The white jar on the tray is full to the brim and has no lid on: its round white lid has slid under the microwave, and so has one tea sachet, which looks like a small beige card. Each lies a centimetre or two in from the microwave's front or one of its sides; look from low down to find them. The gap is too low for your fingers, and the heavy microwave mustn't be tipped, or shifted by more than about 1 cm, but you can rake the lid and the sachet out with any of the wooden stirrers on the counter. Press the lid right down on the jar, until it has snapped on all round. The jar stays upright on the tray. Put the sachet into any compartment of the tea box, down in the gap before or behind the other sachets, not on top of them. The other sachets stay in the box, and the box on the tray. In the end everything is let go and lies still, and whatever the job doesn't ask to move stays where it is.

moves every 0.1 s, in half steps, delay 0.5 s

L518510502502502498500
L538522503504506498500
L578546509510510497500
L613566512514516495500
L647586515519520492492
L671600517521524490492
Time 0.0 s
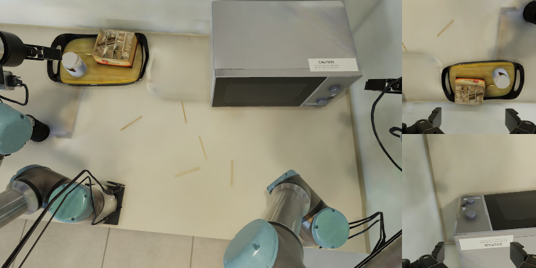C572 R629647331504588548400500508088 L398644351504586550400501506087

L687608518523526490489
L695614517525526490489
L699618515525528490493
L700620511527528488494
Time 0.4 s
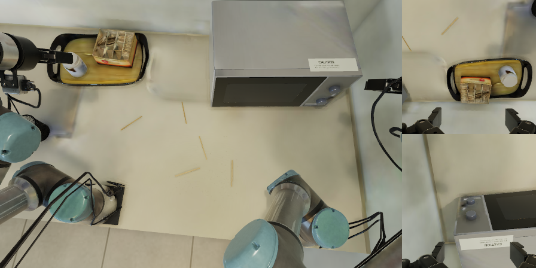C572 R629647331504588548400500508088 L408650352508584554401502511087

L698626505527530488492
L695630499527530488493
L690636490529532488492
L684640482529532488492
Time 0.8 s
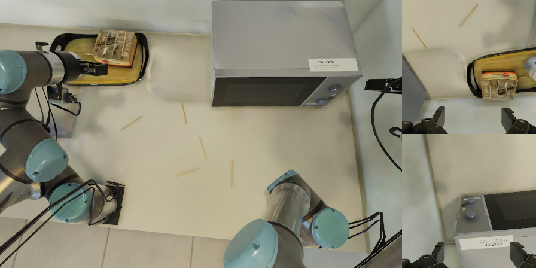C572 R629647331504588548400500508088 L430663354517578560403505522076

L677646471531534487491
L670648463531534487491
L654646455531534487491
L639644448531534487492
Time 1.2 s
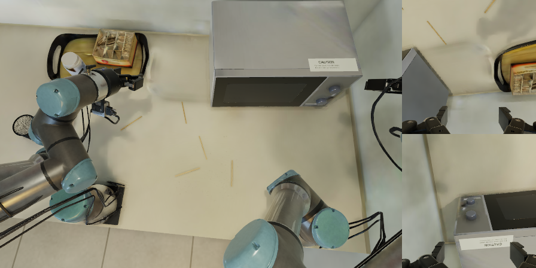C572 R629647331504588548400500508088 L454678356529570566406506535068

L623636446529532488493
L615630446529532488493
L607632447527530490494
L603634449525528490494
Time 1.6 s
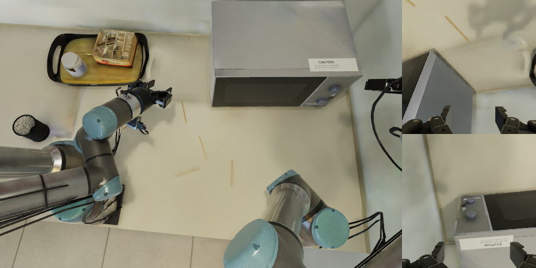C572 R629647331504588548400500508088 L477695353542559569413505548060

L584632455519520492500
L567628464514514495500
L546608474508508497500
L530588480504504498500
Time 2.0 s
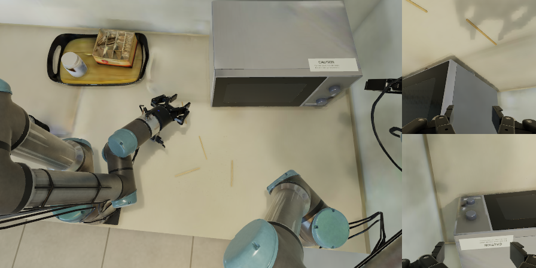C572 R629647331504588548400500508088 L492711347553548569420503560053

L517560487
L511536493
L506520497
L504510498
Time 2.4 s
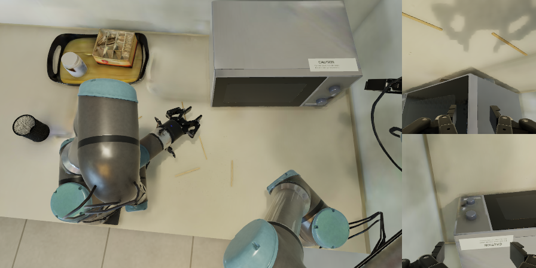C572 R629647331504588548400500508088 L502727342560541568425501566050

L502504500
hold
hold
hold
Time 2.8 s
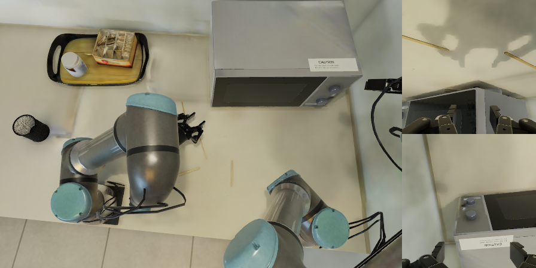C572 R629647331504588548400500508088 L504733341561541568426500567050

hold
L505502488505508510500
L512502477508514523500
L526506450518532548495
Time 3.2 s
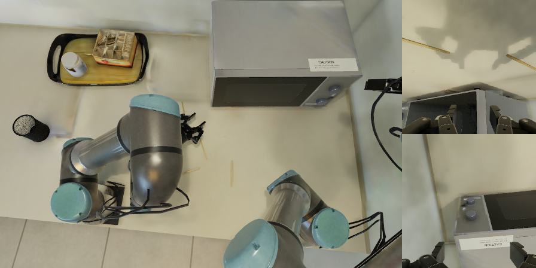C572 R629647331504588548400500508088 L504734341561541568426500567050

L538508427526544569495
L548512406534558589492
L554514390541568604492
L558516383544574612493
L559516377546578616493
L559514377546580618492
L559512375546582618493
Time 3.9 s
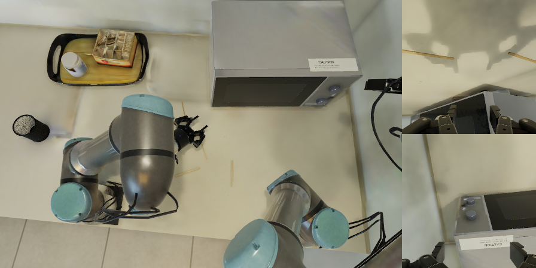C572 R629647331504588548400500508088 L508735334561548563437480575045

L559510377544584618493
L559508377544586618493
L559508377542588618493
L559508377540590616493
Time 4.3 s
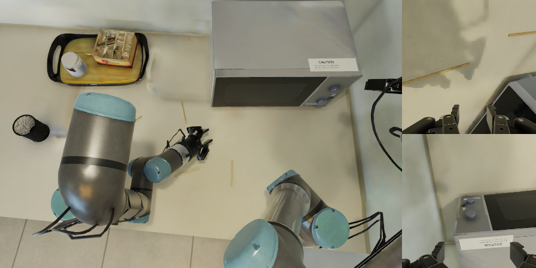C572 R629647331504588548400500508088 L516737320552564556480445581039

L559508377538590616493
L559506377536592616493
L557508380535588611494
L554508386535586609494
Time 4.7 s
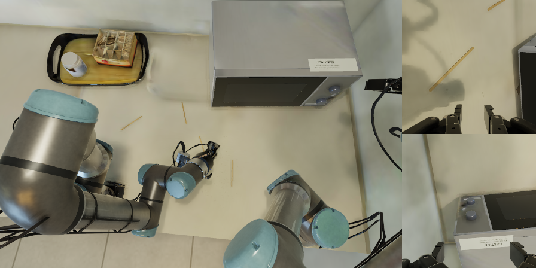C572 R629647331504588548400500508088 L523740305536576554537436567032

L549516400530576595495
L542524413525566584495
L529532440519546560500
L519538462511530539500
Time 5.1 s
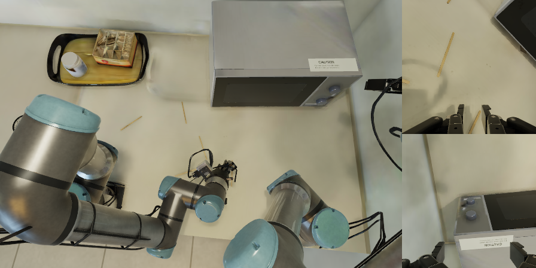C572 R629647331504588548400500508088 L531741291518581556583457535025

L510530479506516521500
L505522488503508510500
L501512494502504504500
L500506498
